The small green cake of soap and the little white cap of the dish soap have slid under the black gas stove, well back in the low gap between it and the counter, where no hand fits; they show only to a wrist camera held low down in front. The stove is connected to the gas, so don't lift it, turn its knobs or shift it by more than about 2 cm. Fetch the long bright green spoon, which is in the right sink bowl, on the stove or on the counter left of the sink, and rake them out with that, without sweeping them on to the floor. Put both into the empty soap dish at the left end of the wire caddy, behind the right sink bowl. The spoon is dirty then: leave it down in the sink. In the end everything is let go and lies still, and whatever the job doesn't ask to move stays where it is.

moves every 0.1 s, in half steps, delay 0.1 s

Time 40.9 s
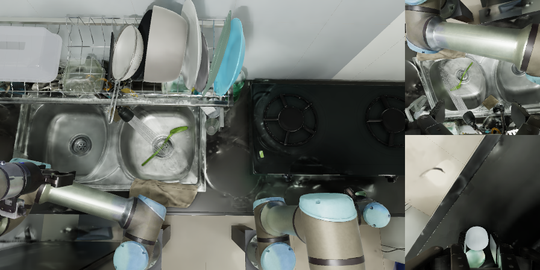C577 R666822254526595518443500582033 L407713271518596521403513522088

R500500502500500500470
R500498502500500500470
R500498502500500500470
hold
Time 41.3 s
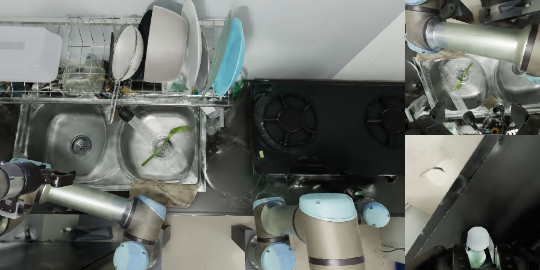C577 R666822254526595518443500582031 L407713271518596521403513522088

hold
hold
hold
R495476494
R489452491
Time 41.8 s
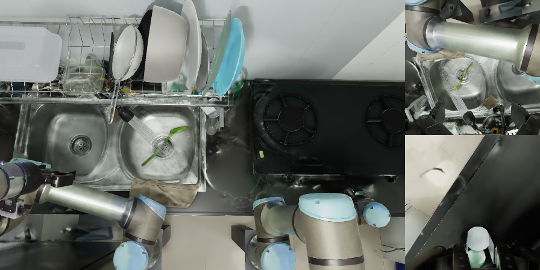C577 R666822254525595518443500582031 L407713271518596521403513522088

R474406484
R464380483500498498490
R444366499502490496490
R427374519504482496490
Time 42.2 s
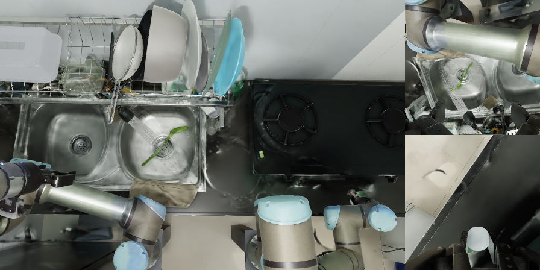C577 R661805252526595518443500582031 L407713271518596521403513522088

R404398551508472495490
R394414570509466493490
R385432581509462491490
R383436579509462491490
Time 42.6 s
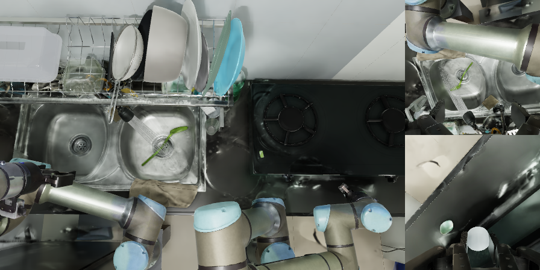C577 R644787260525593526429499571031 L407713271518596521403513522088

R374446574509466491490
R368452570511470493490
R359466561511476493490
R356474553512480495490
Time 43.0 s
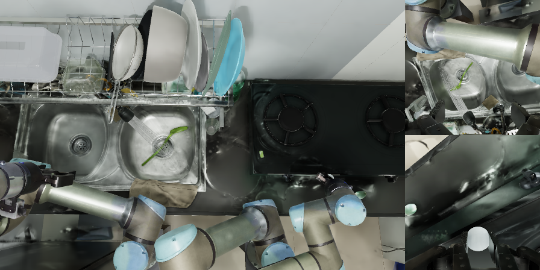C577 R622777274524590537416500555031 L407713271518596521403513522088

R351488544510486495490
R349496536510490495490
R348502532512492495490
R348502530512492495490
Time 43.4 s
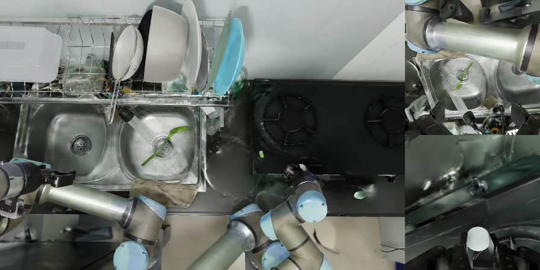C577 R595774282524586545412500547031 L407713271518596521403513522088

R348504530512492495490
R346506530510492495490
R346506528510494495490
R346504528510494497490
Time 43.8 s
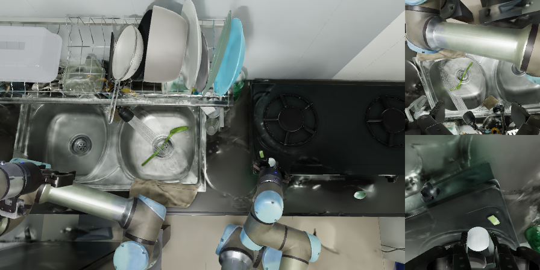C577 R567775287524582552410499543031 L407713271518596521403513522088

R346504530510494495490
R348504530512492495490
R348504530512492495490
R348504530512492495490
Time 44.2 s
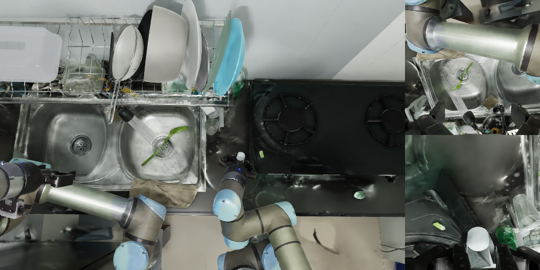C577 R539775293524577559408499539031 L407713271518596521403513522088

R349504536510494495490
R351504540510494495490
R361506559510494495490
R366510575512492495490
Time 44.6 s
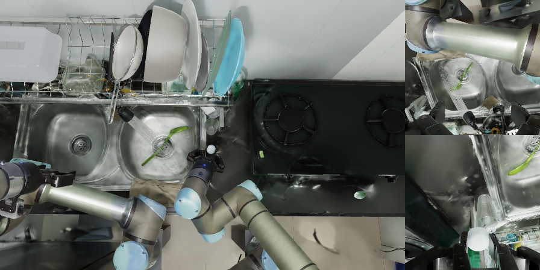C577 R512776300524572565406500535031 L407713271518596521403513522088

R389514603510494495490
R404514617510494497490
R436516636506494497490
R453518645506494497490
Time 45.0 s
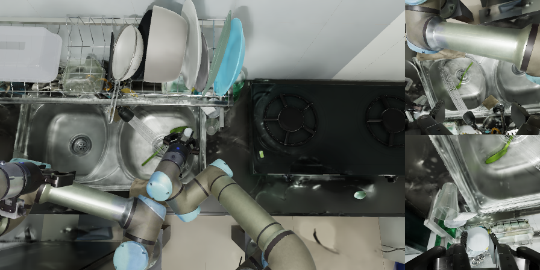C577 R492777318523567570405500531031 L407713271518596521403513522088

R476520651504496498490
R482520652506496497490
R488520654504496498490
R488520654504496498490
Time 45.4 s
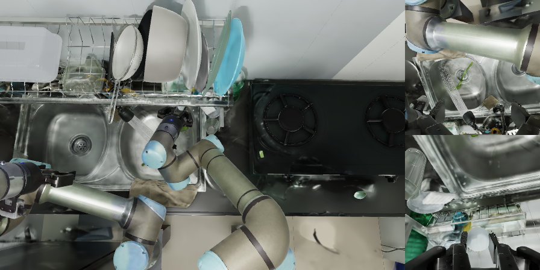C577 R487780345521564573404500528031 L407713271518596521403513522088

R494536631500498500490
R498556609496498500490
R503570574492500503490
R503568554492500501490
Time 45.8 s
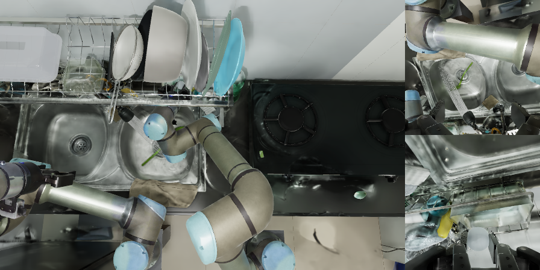C577 R486787368520565574404500527031 L407713271518596521403513522088

R505558530
R502546522
R501526512
R501512506
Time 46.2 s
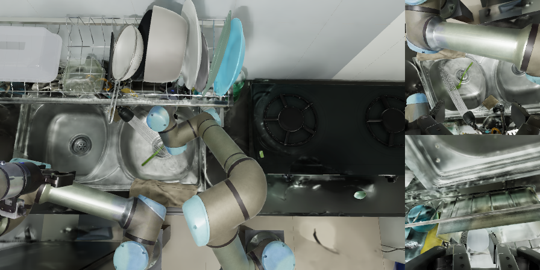C577 R486797374520567572404500527031 L407713271518596521403513522088

hold
hold
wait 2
R500502500500500500516
R500500500500500500516
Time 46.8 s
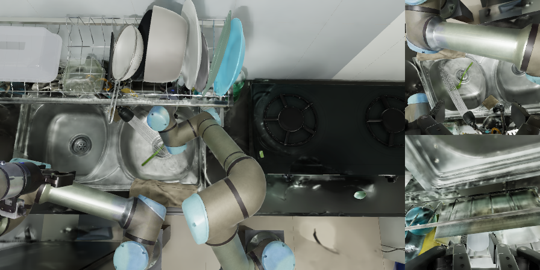C577 R486797375520567572404500527031 L407713271518596521403513522088

R500500500500500500516
R500498500500500500508
R501476490
R500454478
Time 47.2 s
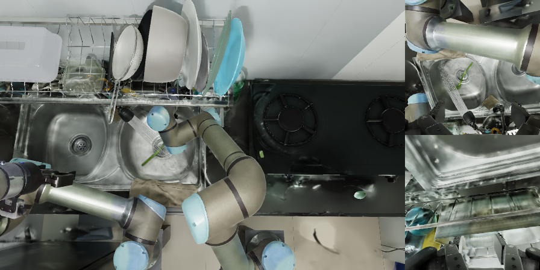C577 R486797375520567572404500527047 L407713271518596521403513522088

R499422442506500499500
R494408412510500499500
R500426373508502499500
R507454357
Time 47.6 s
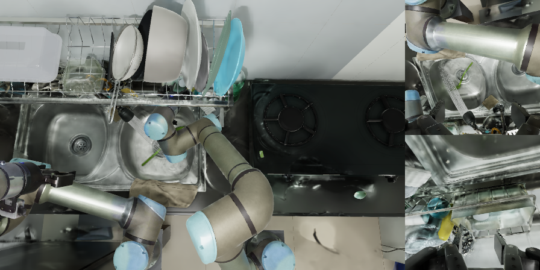C577 R486785363521564574404500527047 L407713271518596521403513522088

R513480342496504500500
R512478344
R520478344494506503500
R526480345494506503500
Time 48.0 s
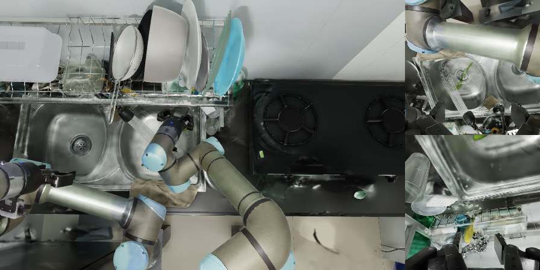C577 R488780336522565572404500529047 L407713271518596521403513522088

R551482353492512505500
R567484361492514505500
R600486382493520507500
R615488399493522509500
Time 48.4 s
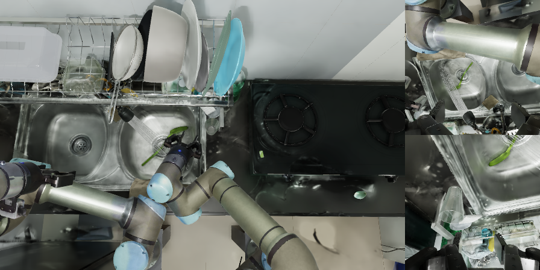C577 R498777310526569567407500536047 L407713271518596521403513522088

R638492425491526509500
R645494442491526509500
R653496460489528509500
R655498464491528511500
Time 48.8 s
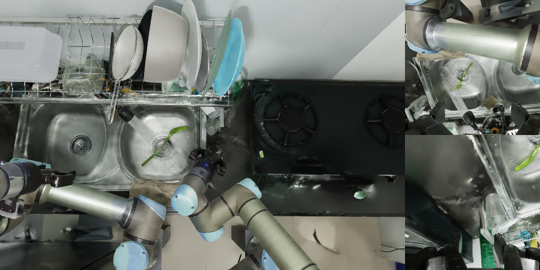C577 R522776296532574559413497550047 L407713271518596521403513522088

R656496468491528511500
R656498468491528509500
R654496468489528509500
R653498466489530509500
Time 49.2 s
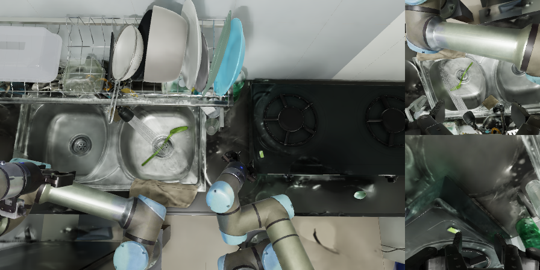C577 R550775291536580548424496565047 L407713271518596521403513522088

R653498466491528509500
R654500468491528509500
R654498468491528509500
R654498468489530511500
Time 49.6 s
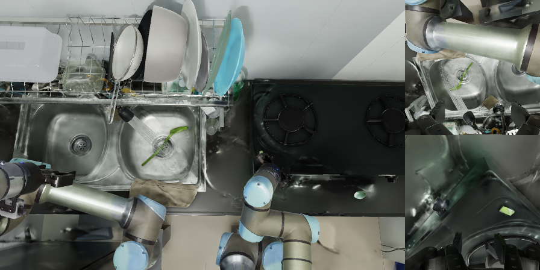C577 R578775285539585536437496578047 L407713271518596521403513522088

R653500466491528509500
R651502466491526509500
R651512462491522509500
R651520458491520509500
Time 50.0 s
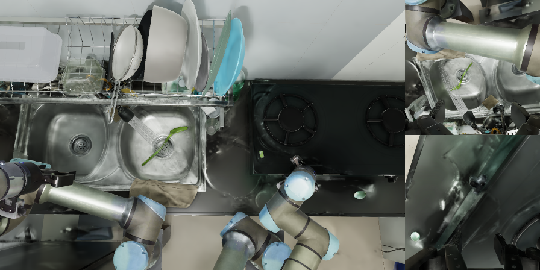C577 R606775279539589524452498588047 L407713271518596521403513522088

R646534454493516509500
R642540453495514509500
R638554449495508509500
R636560447495506509500
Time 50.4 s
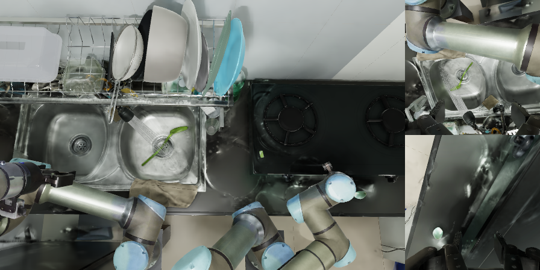C577 R633781271536592516461500592047 L407713271518596521403513522088

R630568446497502508500
R626572446497502508500
R610564450499500506500
R598556457496500504500
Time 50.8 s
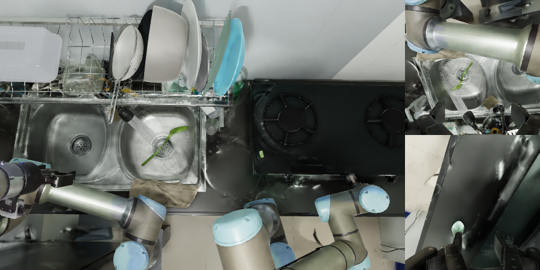C577 R656793261531594513463500593047 L407713271518596521403513522088

R569538469
R550530477498500502500
R523514490
R512506495
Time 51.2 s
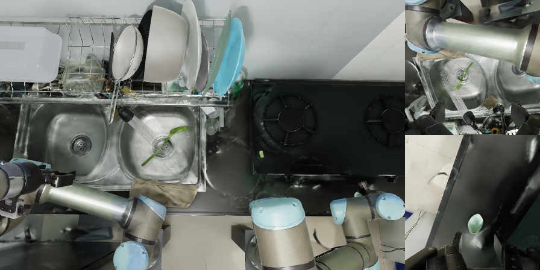C577 R668801255529595511463500593047 L407713271518596521403513522088

hold
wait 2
R507522505500500500505
R513544511500500500505
R520572516
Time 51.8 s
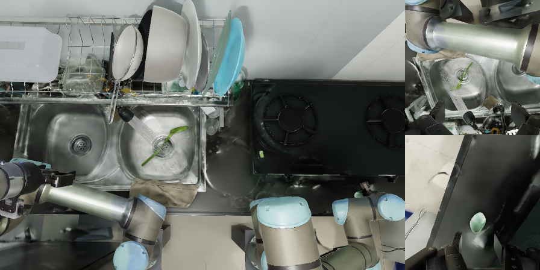C577 R670803255529595512463500593049 L407713271518596521403513522088

R524582516
R521576512
R517564510
R511546507
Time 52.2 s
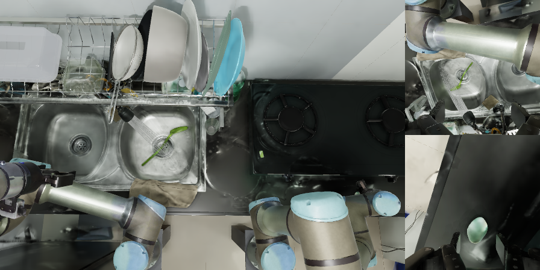C577 R674816258529595512463500593052 L407713271518596521403513522088

R509542505
R504522502
R500512502
R498500500
